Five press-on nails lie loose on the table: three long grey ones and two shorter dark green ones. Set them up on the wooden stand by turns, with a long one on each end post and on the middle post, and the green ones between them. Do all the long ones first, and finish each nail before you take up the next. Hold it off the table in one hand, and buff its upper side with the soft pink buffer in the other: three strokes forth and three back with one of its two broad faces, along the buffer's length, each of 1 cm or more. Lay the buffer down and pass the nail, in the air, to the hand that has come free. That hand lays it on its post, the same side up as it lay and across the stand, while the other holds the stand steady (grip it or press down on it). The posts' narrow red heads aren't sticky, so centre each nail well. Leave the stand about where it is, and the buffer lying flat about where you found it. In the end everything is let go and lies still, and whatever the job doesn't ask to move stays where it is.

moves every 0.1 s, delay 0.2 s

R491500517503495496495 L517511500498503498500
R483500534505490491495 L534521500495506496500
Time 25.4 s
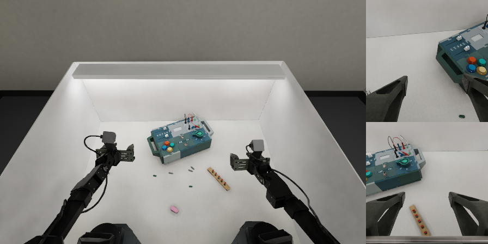C548 R561681362486557581401491489068 L435675370509552585600498491069

R467502549508483489490 L552532495492510495500
R455504555510478488493 L559539490491511495500
R445510551510475490490 L561541484491511496500
R439515545510474492493 L560543479491511498500
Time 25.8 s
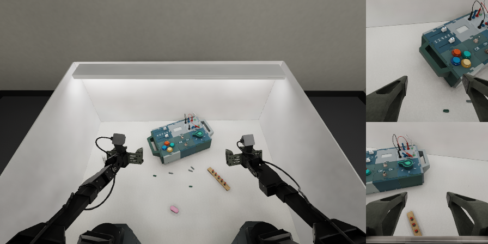C548 R555685372481555581403501477059 L447684369518557580598491484069

R436520534508472494490 L555542472491510500500
R434524527507472497493 L552544467490509501500
R433529516505472499491 L546544461491509503495
R433532508504472500494 L541545456492509505495
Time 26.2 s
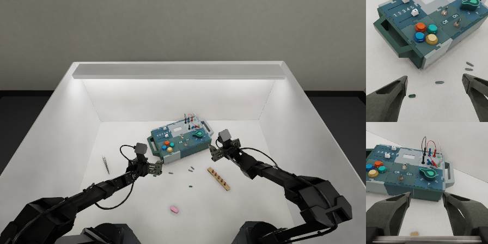C548 R534695385462552576415512449047 L469699362530565569595485473069

R435535499502472502492 L535545451493510507500
R437536492500472503495 L529545449494509508500
R441538483499473503493 L521545445495510510500
R443539477498473504495 L515543443497510511500
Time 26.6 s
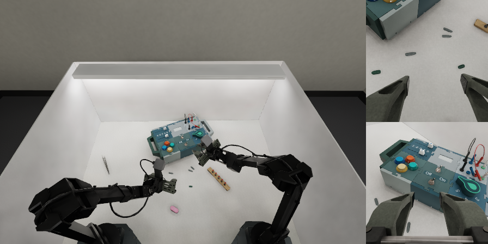C548 R513710386439552560436512424037 L485716346534574558592487463065

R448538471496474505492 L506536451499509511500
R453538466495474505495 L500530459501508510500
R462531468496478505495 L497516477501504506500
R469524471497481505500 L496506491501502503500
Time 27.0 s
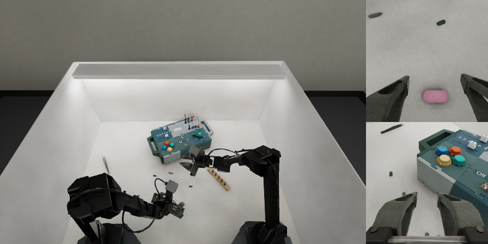C548 R496728376422552534462504407028 L492731327531581550588496452065

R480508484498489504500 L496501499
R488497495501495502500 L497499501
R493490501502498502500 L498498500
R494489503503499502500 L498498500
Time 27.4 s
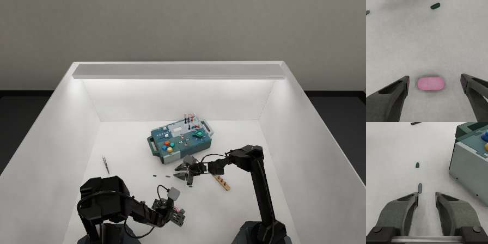C548 R488739366416551516480497402024 L492734323529582550587500450065

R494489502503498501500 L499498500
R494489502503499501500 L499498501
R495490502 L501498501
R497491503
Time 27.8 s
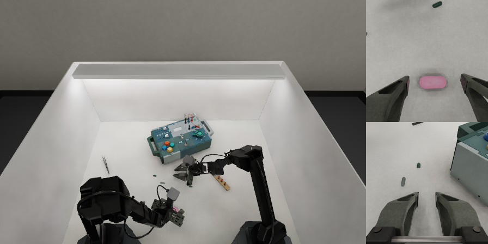C548 R488739365415551515481497402024 L491734323528582550587500450065

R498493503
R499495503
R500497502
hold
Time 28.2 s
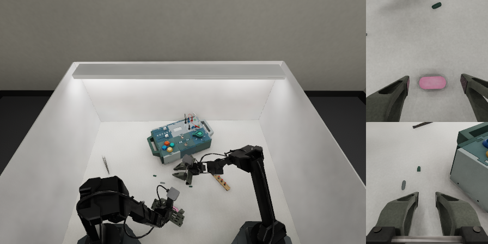C548 R487737366415550515481498402024 L491734323529582550587500450065

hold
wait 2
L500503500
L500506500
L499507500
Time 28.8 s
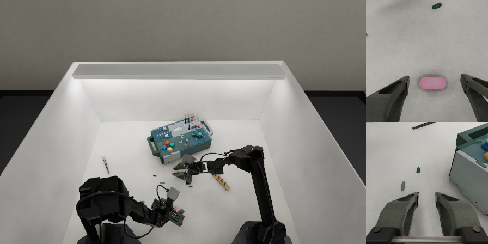C548 R487736366415550516481499402024 L491734323529582550586500450065

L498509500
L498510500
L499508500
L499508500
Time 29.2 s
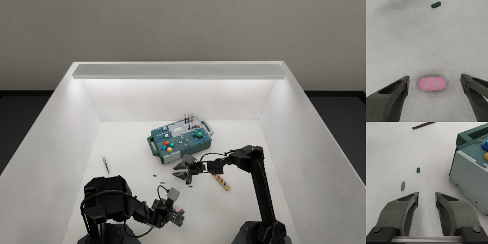C548 R487736366415550516481499402024 L491736323529581550586500449065

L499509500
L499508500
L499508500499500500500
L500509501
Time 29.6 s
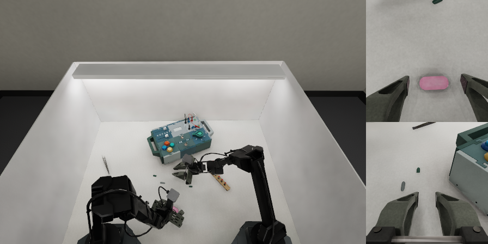C548 R487736366415550516481499402024 L491738323529582550586501449065

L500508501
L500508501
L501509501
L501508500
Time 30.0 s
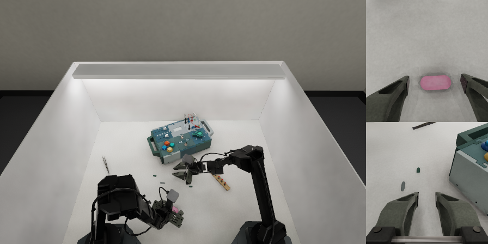C548 R487736366415550516481499402024 L490740323529582549586500449065

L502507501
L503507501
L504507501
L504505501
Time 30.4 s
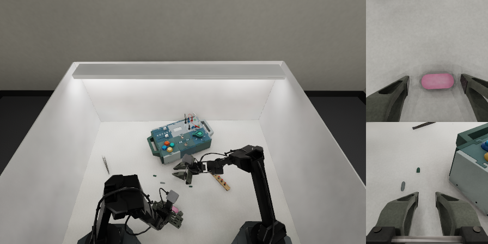C548 R487736366415550516481499402024 L490743323529582549586501449065

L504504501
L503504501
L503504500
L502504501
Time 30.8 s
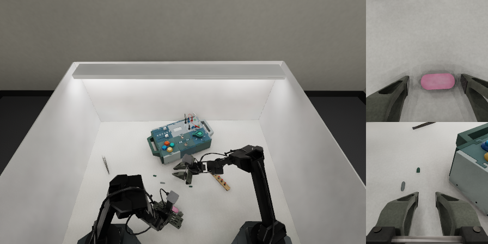C548 R487736366415550516481499402024 L490744323529582549586501448065

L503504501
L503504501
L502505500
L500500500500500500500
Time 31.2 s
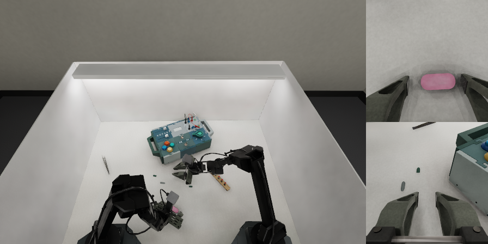C548 R487736366415550516481499402024 L490745323529582549586501448065

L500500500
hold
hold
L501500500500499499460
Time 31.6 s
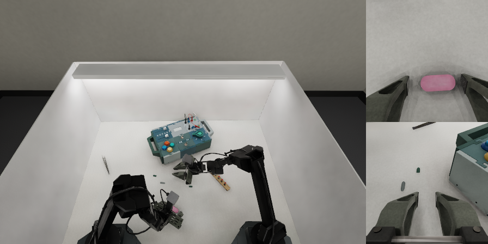C548 R487736366415550516481499402024 L490745323529582550585501448064

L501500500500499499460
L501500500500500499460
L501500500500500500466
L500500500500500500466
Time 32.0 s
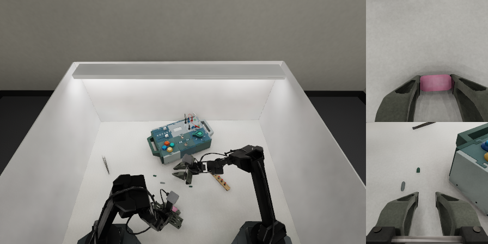C548 R487736366415550516481499402024 L490745323529582550586501448036

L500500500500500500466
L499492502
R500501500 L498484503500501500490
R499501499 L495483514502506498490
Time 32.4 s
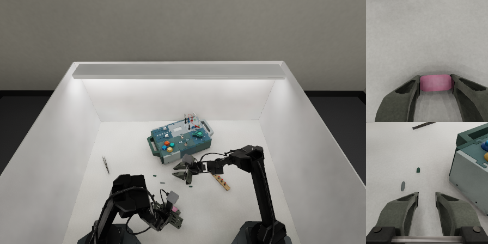C548 R487736366415550516481499402024 L490745323529582550585501448036

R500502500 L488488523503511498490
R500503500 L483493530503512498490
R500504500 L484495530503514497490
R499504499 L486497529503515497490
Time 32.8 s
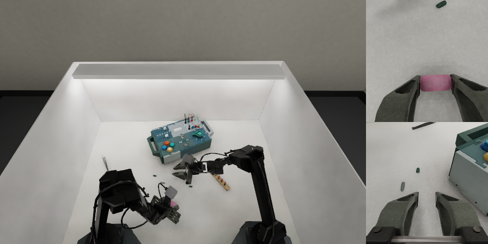C548 R487736366415550516481499402024 L488740329535580549581501441036

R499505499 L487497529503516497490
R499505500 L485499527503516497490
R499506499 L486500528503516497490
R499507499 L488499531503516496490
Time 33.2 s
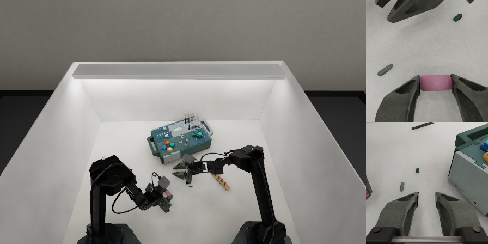C548 R487736367415550516481499402024 L483739340544576547572501430036

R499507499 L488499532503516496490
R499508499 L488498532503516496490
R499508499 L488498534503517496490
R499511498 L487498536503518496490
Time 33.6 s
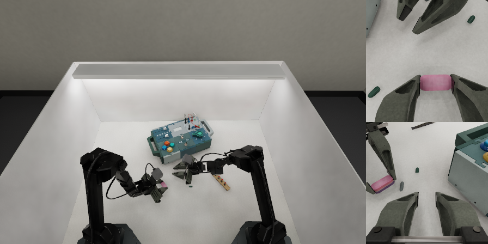C548 R487737367415550517481499402024 L477738350555573540558500419036

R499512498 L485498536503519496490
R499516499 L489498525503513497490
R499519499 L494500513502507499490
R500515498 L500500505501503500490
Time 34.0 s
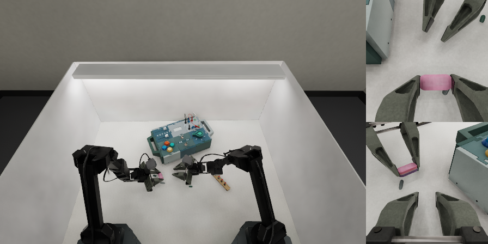C548 R486738367415550516481499402024 L472738362566569530541500409036

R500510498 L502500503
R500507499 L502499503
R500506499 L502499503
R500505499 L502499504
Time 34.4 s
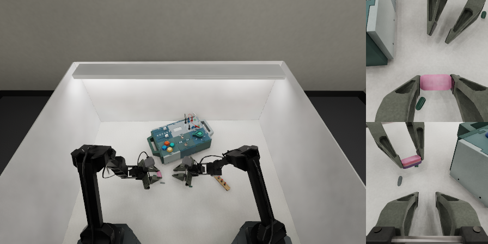C548 R486741367415550516481499402024 L470738364568568527536501407036

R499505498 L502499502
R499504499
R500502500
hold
